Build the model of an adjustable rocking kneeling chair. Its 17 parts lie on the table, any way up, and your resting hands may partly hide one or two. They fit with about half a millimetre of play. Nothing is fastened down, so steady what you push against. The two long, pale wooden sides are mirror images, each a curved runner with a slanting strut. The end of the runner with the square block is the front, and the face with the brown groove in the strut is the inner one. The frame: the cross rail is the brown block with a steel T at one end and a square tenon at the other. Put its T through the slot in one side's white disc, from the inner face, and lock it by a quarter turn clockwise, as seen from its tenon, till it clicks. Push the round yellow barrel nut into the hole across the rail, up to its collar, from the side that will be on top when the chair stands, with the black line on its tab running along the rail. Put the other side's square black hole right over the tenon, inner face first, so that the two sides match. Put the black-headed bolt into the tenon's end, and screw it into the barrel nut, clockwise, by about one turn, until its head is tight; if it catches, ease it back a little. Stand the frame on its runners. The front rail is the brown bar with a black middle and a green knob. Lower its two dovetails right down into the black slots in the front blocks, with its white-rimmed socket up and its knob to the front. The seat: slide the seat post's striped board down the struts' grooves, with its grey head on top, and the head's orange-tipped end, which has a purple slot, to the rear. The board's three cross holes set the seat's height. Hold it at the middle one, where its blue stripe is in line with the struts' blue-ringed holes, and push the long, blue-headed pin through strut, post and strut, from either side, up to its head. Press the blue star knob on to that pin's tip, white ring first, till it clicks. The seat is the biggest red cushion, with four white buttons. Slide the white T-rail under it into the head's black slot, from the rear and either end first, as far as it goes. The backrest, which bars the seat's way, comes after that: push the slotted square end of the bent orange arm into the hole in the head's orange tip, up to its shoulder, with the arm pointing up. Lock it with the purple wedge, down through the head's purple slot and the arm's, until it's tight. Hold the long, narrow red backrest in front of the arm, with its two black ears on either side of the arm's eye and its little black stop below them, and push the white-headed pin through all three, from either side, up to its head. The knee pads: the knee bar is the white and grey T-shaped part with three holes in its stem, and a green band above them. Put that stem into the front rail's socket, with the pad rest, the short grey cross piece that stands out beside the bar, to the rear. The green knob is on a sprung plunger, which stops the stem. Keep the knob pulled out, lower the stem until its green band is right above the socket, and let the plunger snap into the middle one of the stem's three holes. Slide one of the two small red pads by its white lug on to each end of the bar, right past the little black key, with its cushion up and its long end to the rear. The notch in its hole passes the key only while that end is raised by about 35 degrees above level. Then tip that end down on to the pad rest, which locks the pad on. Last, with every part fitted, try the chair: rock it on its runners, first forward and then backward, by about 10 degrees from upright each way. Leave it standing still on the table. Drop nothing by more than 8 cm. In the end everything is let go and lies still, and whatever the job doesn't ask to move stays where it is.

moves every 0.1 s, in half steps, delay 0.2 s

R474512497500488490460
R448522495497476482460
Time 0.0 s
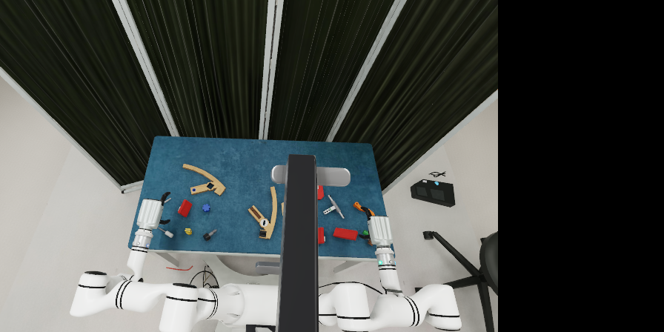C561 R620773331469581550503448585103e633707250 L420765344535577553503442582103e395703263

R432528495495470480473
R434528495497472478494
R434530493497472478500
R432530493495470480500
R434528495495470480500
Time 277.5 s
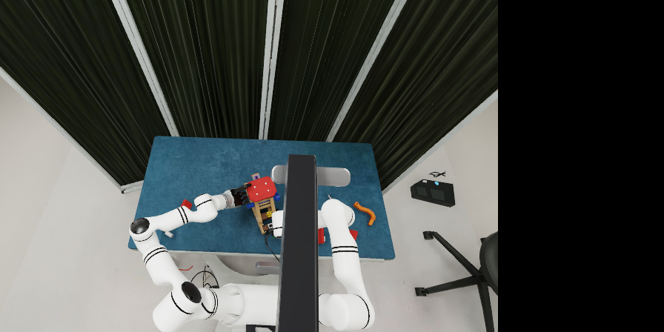C561 R531806325426567510566570526018e571696313 L506771371585495552491597524016e421711304

R500500494500512500490 L522502501498512500490
R502500494500510500490 L518502499498508498490
R502500494500508500490 L516502497498508498490
R502500494500508498490 L516502497498510500490
R502500496500508498490 L516502499498508500490
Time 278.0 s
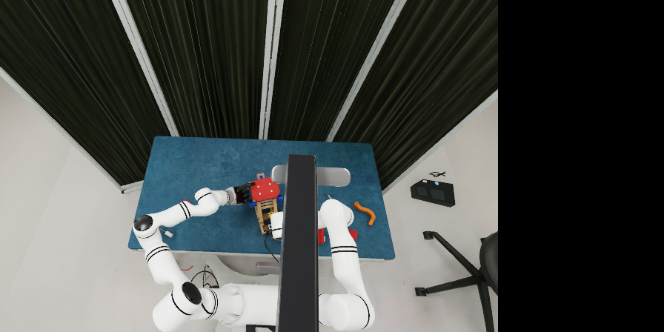C561 R530806324427566517568571520018e570697313 L510771372590495544493597525016e423711306

R502500496500508498490 L514504497
R502502498500506500490 L512504497498504500490
L508504498
L504504496
L502502494
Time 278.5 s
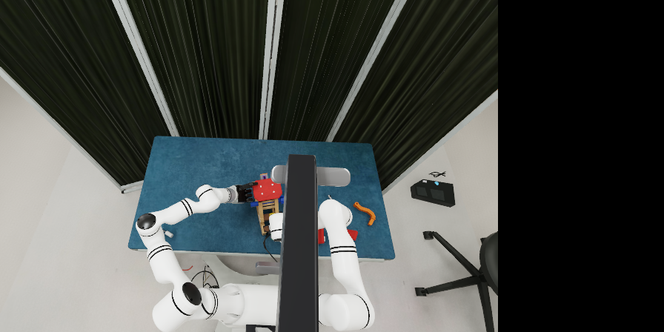C561 R530806323428566520569570517018e570697313 L512771372591495541494597525016e425711307

L502502494
L502502496
L502504496
L502504496
L502504496
L502504496
L502504496
L502502496500502500533
L502502496500502500533
L502504496498500500520
L498502500498500500505
hold
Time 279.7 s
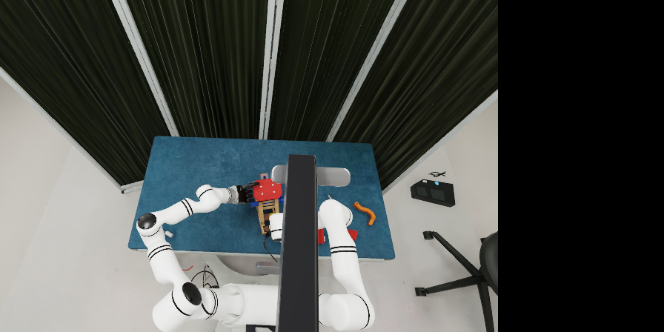C561 R530806323428566520569570516018e570697313 L513772372591495540494597525035e425711307

hold
hold
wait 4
L474498499
L450498498
R500500500500500500535 L430500495
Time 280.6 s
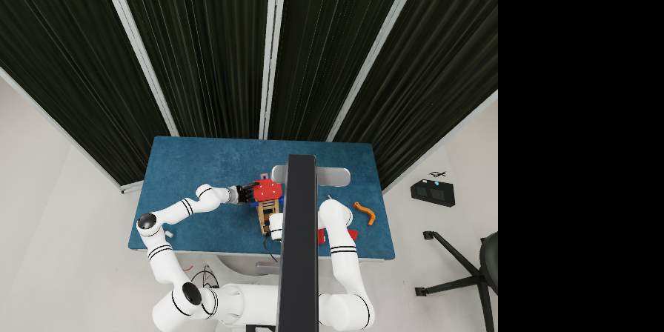C561 R530806323428566520569570516018e570697313 L510772371592496539494597524035e422711304

R500500500500500500535 L429498487
R498500500500500500522 L433498479502500500508
R492498498500500502506 L439498473506502502508
R492498500 L469490473514512505506
R492498500 L495484476521520511500
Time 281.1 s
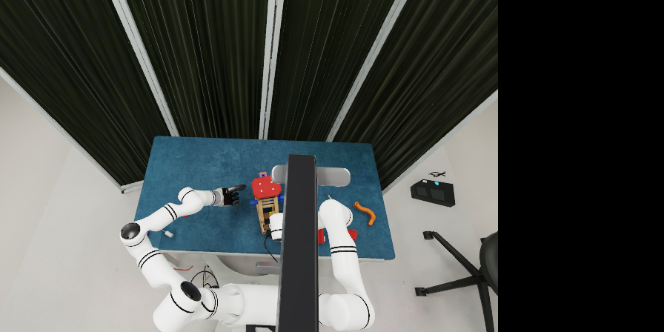C561 R532806323429567521570570516040e570697313 L495772367592496538494596526039e414709298

R509484486 L515478477525524513500
R527472473 L517480477525526513500
R541460472 L517482477525526513500
R545454478 L517480477525524513500
R551452488500496498496 L519482477525526515500
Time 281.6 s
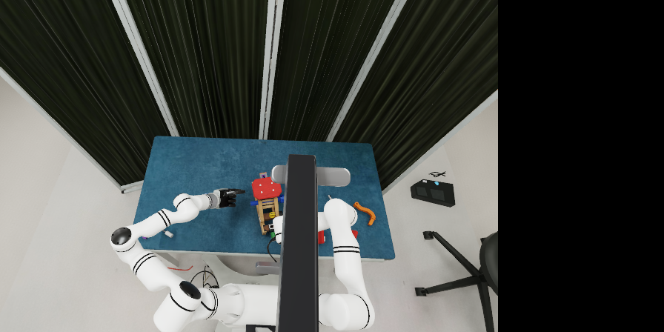C561 R537802318428567520570570516040e575693312 L498767361599500517492588546039e410706294

R554454497500494496495 L517482479525526513500
R536468504 L511488485516516507500
R537480516500490490500 L511488485516514507500
R547482526499478484500 L515484481521520513500
R539486528501486486500 L511488485514516509500
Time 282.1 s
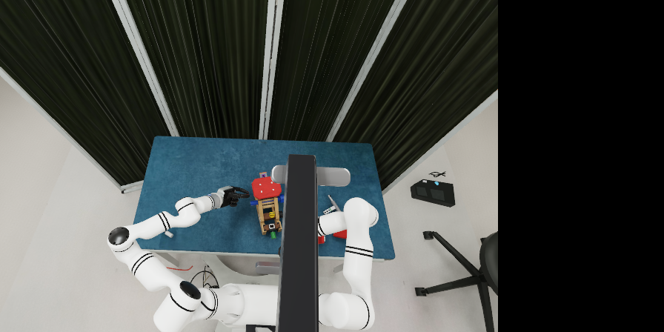C561 R549794316431571514572567519040e583684310 L502763356600508499494577563039e409704294

R539488530501486486500 L511488487514516509500
R546488534499478480500 L515484481521520511500
R539488530501486484500 L513486483516516507500
R537488530499484486500e504498498 L513486487516518507500
R550488534497478480500e506500498 L515482483521522511500
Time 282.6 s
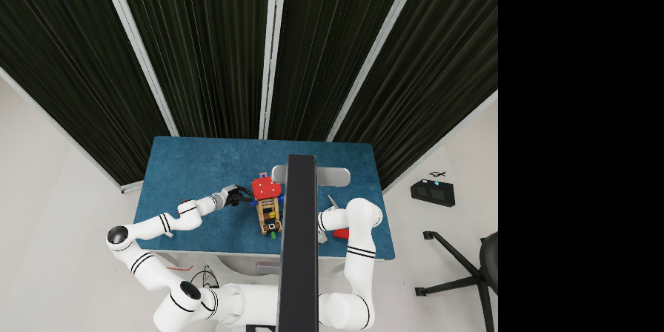C561 R561791323441581504578555530040e584681309 L506759351597518485499567574039e409701295

R540488532501486484500 L515484485514516507500
R539490528501484484500 L513486485514516507500
R548488534499478480500 L515484481521522511500
R537490530499484486500 L515486483516516507500
R537490530499484486500 L513486485516516507500
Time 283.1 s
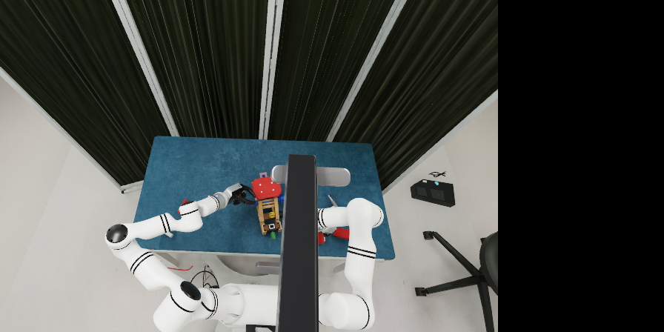C561 R574789330457590491580542544040e584681309 L510755347591530472508554584040e410698295

R550488536499478480500 L515484481521522511500
R539490530501484484500 L513484485516516507500
R537496528499482484500 L515484485516516507500
R548502534497476480500 L517484481521522511500
R535502528501482486500 L513486485514516507500
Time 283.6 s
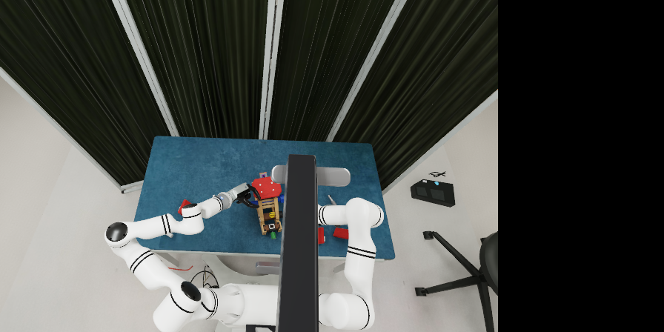C561 R584787336472595484578532554040e584681309 L512752343585540465516543589040e410695296

R535510526499482486500 L513486485514516507500
R547518530497478480500 L515484483521520511500
R539516526499484484500 L515484483516516507500
R537520522497482486500e506532506 L513486485514516507500
R545528530497478482500e508540506 L513486483519520511500
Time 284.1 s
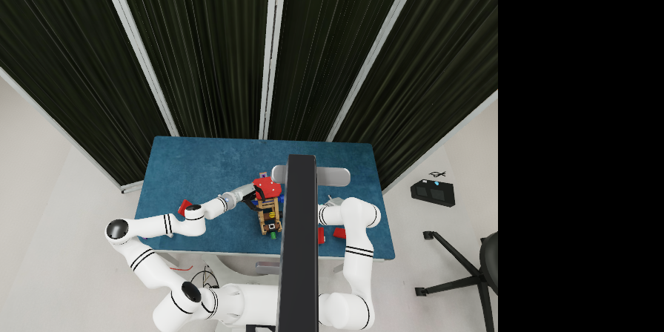C561 R596789343491598481572520566040e583685310 L516748339575552459528531591040e412691298

R539524524497482484500 L515488483516518509500
R537526524497482484500 L513496483514518507500
R546528532497478482500 L513504485518522509500
R539524524497482484500 L511504487514518507500
R539526524497480484500 L511514487512520505500
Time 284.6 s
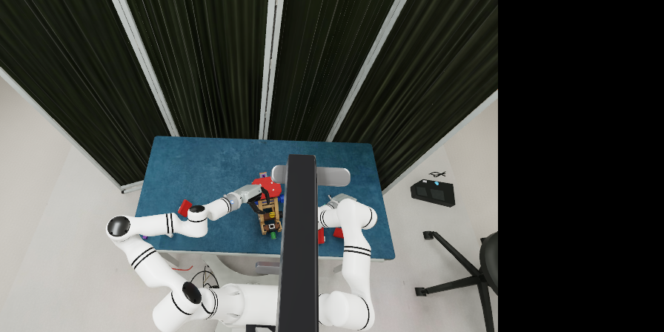C561 R608795350510597478562511578040e584694311 L519747336563565457541520589040e414688299

R547530530497476480500 L511526485516524505500
R541526522497482484500 L510522490512520503500
R537526522497482484500 L510528490510520504500
R539524526497480484500 L508536494512520505500
R537526522495482484500 L510536490510520504500
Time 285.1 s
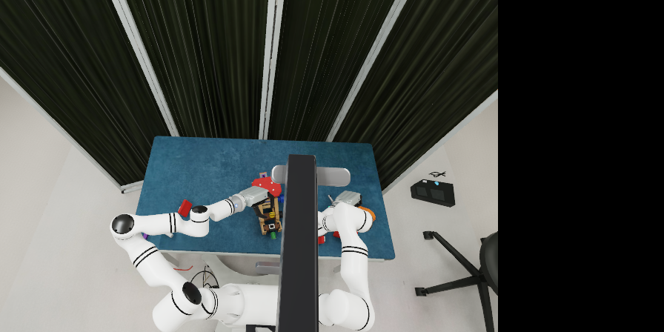C561 R619801356528594480550504587040e584703311 L522752334551573455555512582040e415690301

R519516513498490490500 L506520494506512502500
R515514511498492494500 L506516494504510502500
R517512513498490492500 L506518496506512502500
R519512513498490492500 L504518494506510502500
R512512509498492494500 L504514494504508502500
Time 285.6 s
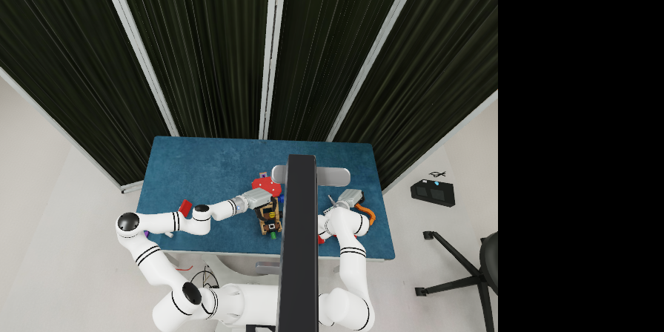C561 R627805360541589482540501592040e585710310 L523758333543578454565508575040e417694302

R510510510500494496500 L502512496502508502500
R508508508500494496500 L502512496504506500500
R508510508498494496500 L502510496504506500500
R508510508498494496500 L502510496502506500500e504500504
R508508508500494496500 L502510498502506502500
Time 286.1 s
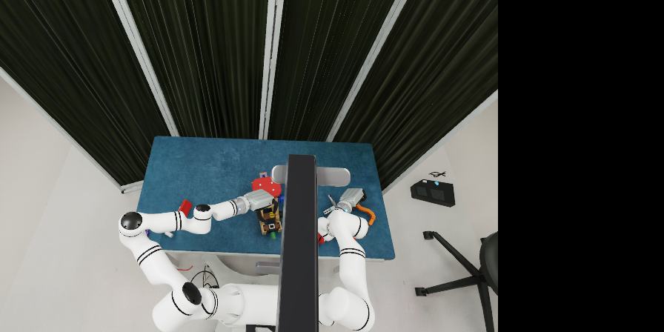C561 R630807362545588483536500593040e586714310 L524761332540580455569506572040e418695303

R502506504 L500506498
hold
R496500502
hold
hold
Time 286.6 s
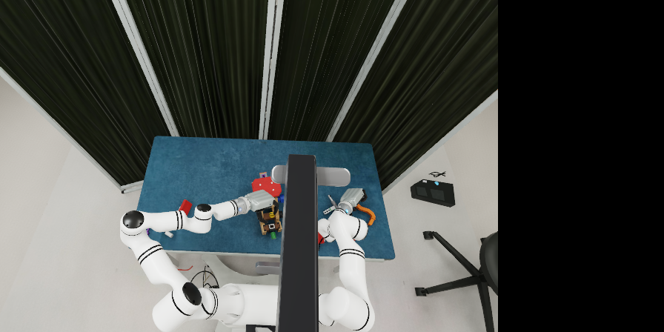C561 R632808362547587484534499594040e586716309 L524762332538580455571506570040e419696304

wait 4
L506524496508514504500
L510546492516528505500
L513556487518532505500
L515556485518532505500
L515556485518532507500
L515554485518534507500
L515554487518534505500
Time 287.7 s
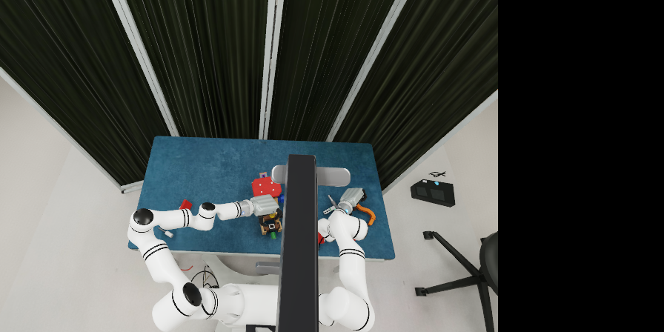C561 R631808363547587484533499594040e586716309 L526775330522590461587500550040e424701308

L515556485518534505500
L513552485516530507500
L513542485512526505500
L512534489510522504500
L508530492506512502500
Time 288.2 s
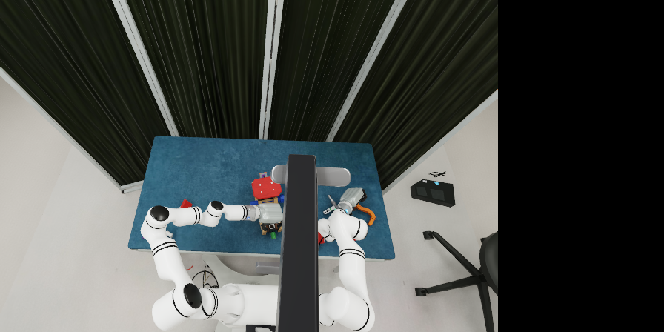C561 R631808363547587484533499594040e586716309 L529788328507596472597500524040e432707311

L504524492502506500500
L502520494
L502516494502502500500
L502514494
L502514496
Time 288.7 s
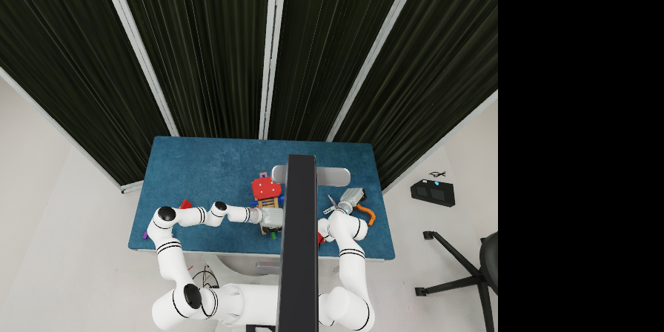C561 R631808363547587484533499594040e586716309 L530794326505597475598500517040e435711312

L502516498500500502500
L502512498
L502506500
hold
hold
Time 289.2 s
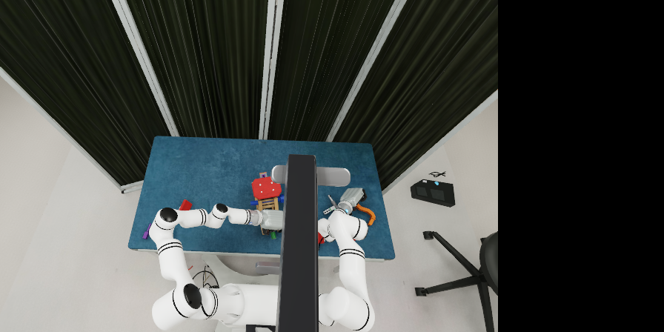C561 R631808363547587484533499594040e586716309 L530796325504597475599501517040e435713312

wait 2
R526504491 L500516496
R545508484500502500500 L500528492
R553508479 L500528492500500498500
R537514486 L500528492
R530516491 L502526492
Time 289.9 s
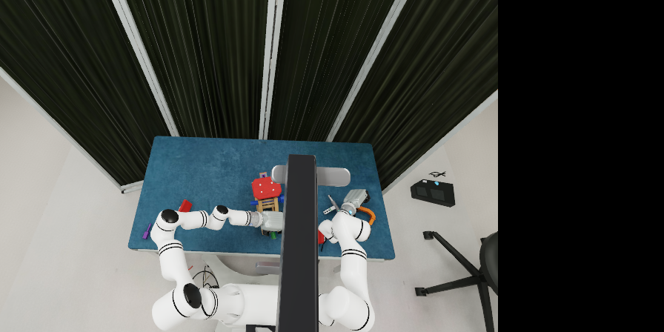C561 R638809360547587484534499594040e589717308 L530801325504597476599500517040e436717310

R523518489 L504522492
R516514491 L502514496
R512514493 L502506498
R510516496
R508516494
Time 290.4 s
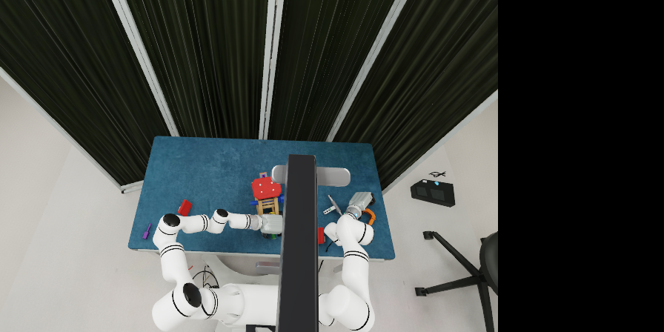C561 R642812359547587484534499594040e592720306 L531805323504597476599500517040e436721309

R508516494
R508516496
R508514496
R506508496
R504504496
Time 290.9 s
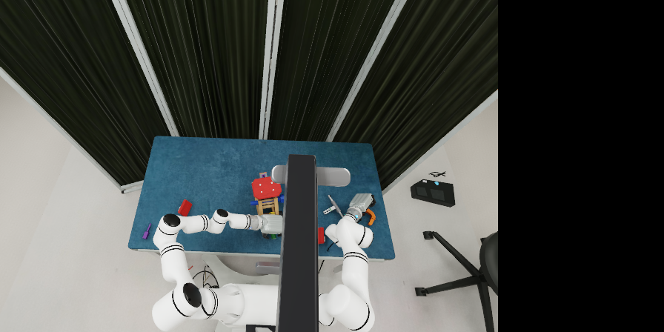C561 R644815359547587484534499594040e592723305 L531806323504597476599500517040e436721309

R502502498498500500461 L500498500500498500460
R502502498498500500461 L500498500500498500460
R502500498500502500492 L500500500500500500481
R502500498500502500492 L498500502500500500487
R500500500500500500492 L498500502500500500487
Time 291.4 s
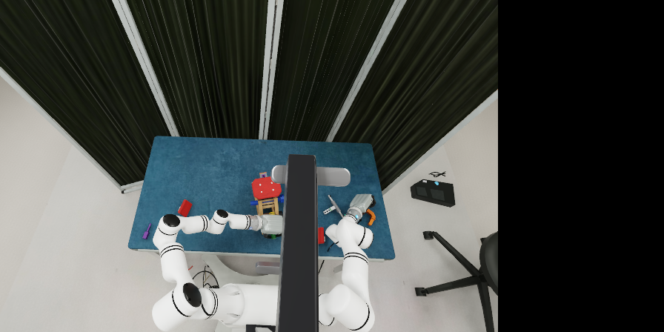C561 R644816358547587483534500594015e592723304 L531805323505597475598500517018e436721309

L500500502500500500487
hold
hold
hold
hold
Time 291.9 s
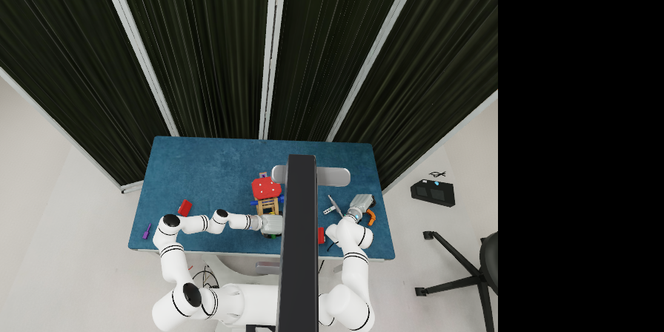C561 R644816358547587483534500594015e593721305 L531805323505597475599500517018e436721309

R500468500
R498438500
R483424515506496508491
R461434522509494516491
R443456525507490518491
R437466529507488520491
R435474525507488522491
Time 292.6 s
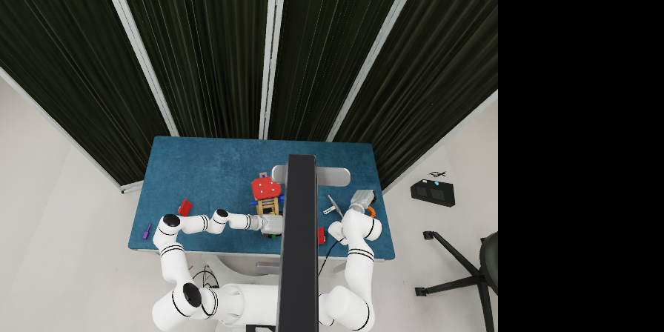C561 R637802361539591488530500595015e594707308 L531805323505597475599500517018e436721309

R437474525507490522491
R437476525507490522491
R435476525507488522491
R435476525507488522491
R435476525507488522491
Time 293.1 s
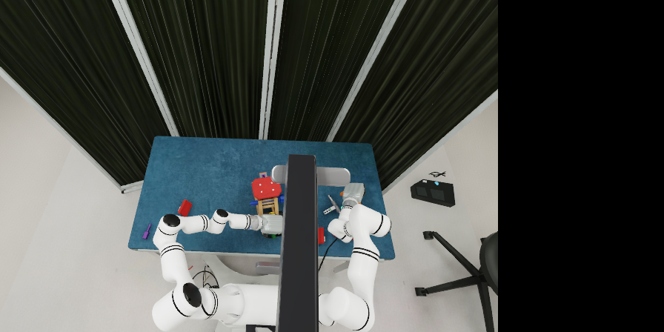C561 R620797367521598497521499598015e596697308 L531805323505597475599500517018e436721309

R435476525507490522491
R435476525507490522491
R433476527507488522491e521486487
R435476525507488522491e521490487
R439478523507490524491
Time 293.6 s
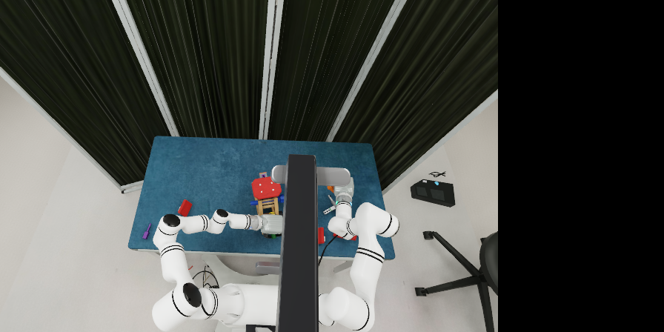C561 R603791373501600504511496599015e598691306 L531805323505597475599500517018e436721309

R439478523507490522491
R437478523507490522491
R437478523507488522491
R439478523507488522491
R441476525509490522491
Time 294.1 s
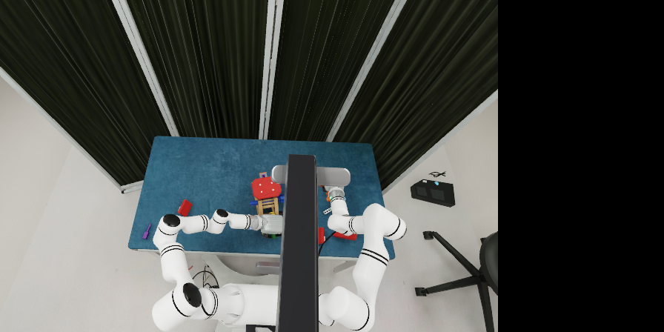C561 R584785379478597509502491600015e602690304 L531805323505597475599500517018e436721309

R439478525509490522491
R437480525507490522491
R435482523505488522491
R437480525507488522491
R437480523507490522491
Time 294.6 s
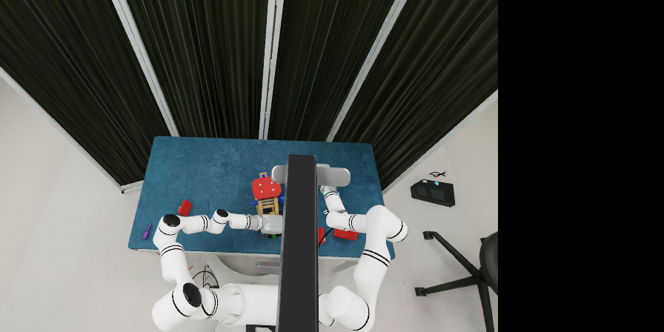C561 R569779385460591512495485599015e603693303 L531805323505597475599500517018e436721309

R437482523507490522491
R435482523507490522491
R437482523507490522491
R435482523507488522491
R437482523507488520491
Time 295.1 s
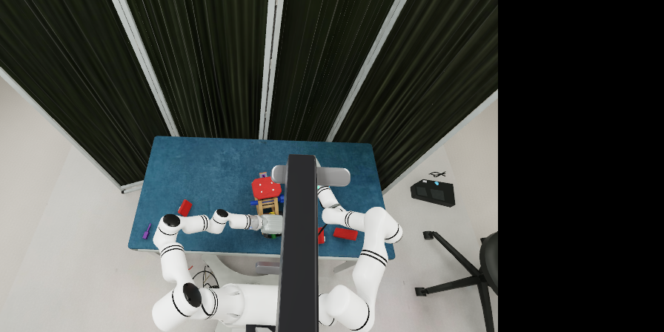C561 R551773392439578513490476597015e603700304 L531805323505597475599500517018e436721309

R437484523507488520491
R435482523507490522491
R437484523507490522491
R435482523507488522491
R435482523509488518491
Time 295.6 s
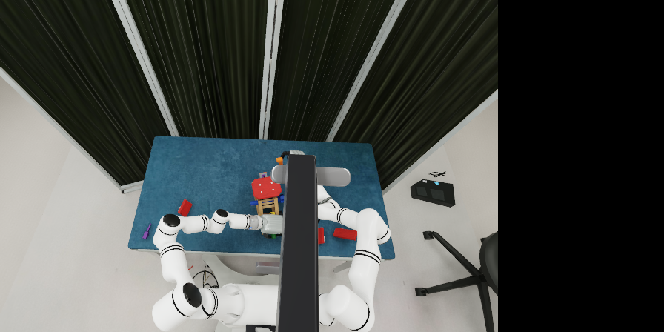C561 R535768398423563510486468594015e598709306 L531805323505597475599500517018e436721309

R459492514506494510491
R464494510504494510491
R463488514505494514491
R461488514506494510491
R466494510504494508491
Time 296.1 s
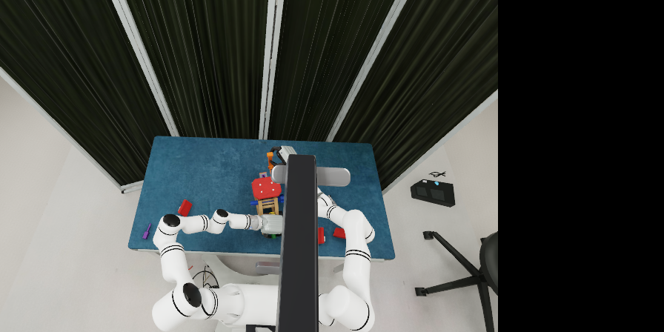C561 R525764402416553508485462591015e591716307 L531805323505597475599500517018e436721309

R474496507504496506491
R480496505504496504491
R482496505
R490498504502498502491
R492500496
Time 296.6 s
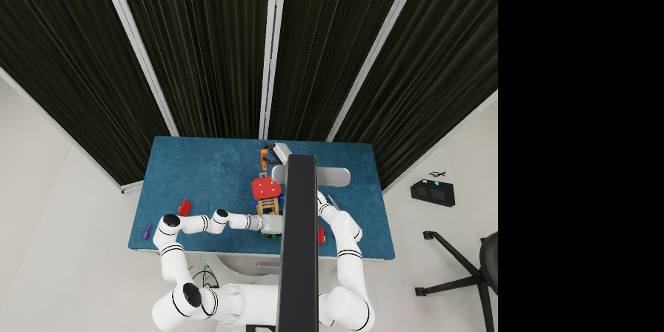C561 R519762404413548506484459590015e584721308 L531805323505597475599500517018e436721309

R492502490502498504491
R489498488500498506491
R494502492502500504491
R498500496
hold
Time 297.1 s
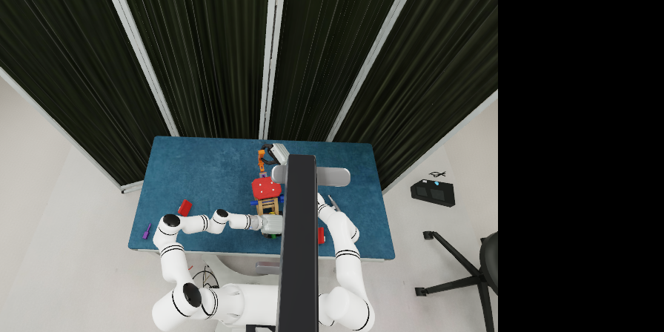C561 R516762402411546505483457589015e582722308 L531805323505597475599500517018e436721309

R504500502
R504500502
R504500502
R504500502
hold
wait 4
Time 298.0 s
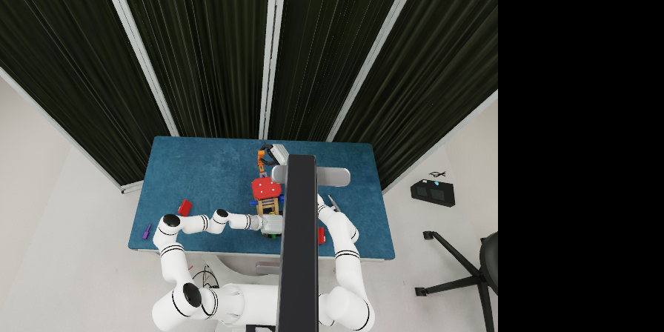C561 R516762402411545506484457589015e582723308 L531805323505597475599500517018e436721309

R502502496
R504506494
R504506490
R504502490
R504502490
R504500490
R503500488
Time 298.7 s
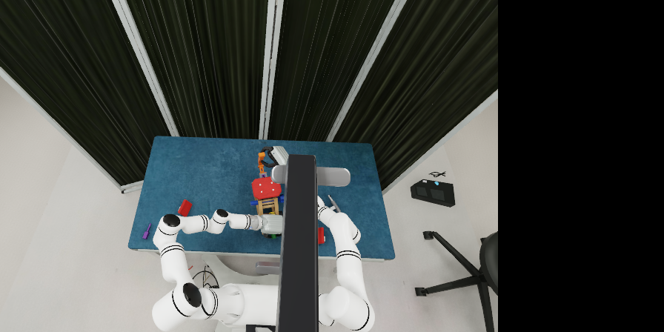C561 R517763400411545506484457589015e584723307 L531805323505597475599500517018e436721309

R503502486
R503502488
R503502488
R503502486
R503502488
